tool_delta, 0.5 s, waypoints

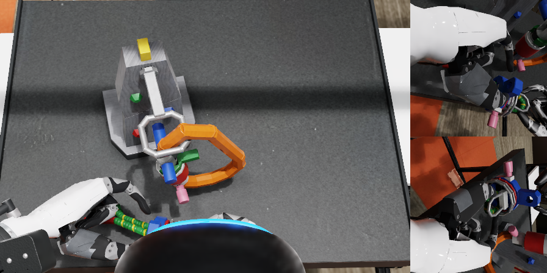R 8 775 192, -97 18 16, 16 1 99, 35, tips 5 75 183, -5 128 180, -14 82 116, -32 84 115, -51 89 116. L -61 731 207, 89 43 -15, -16 -1 -99, 39, tips -3 -70 185, -12 -127 180, -21 -81 116, -38 -83 114, -56 -87 113. Camera 861, 3 91 42, 100 -3 0

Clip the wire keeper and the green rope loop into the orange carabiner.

R500500500500500500475t500500500i500500500m500500500 L500502516499500499500t500499500i500501500
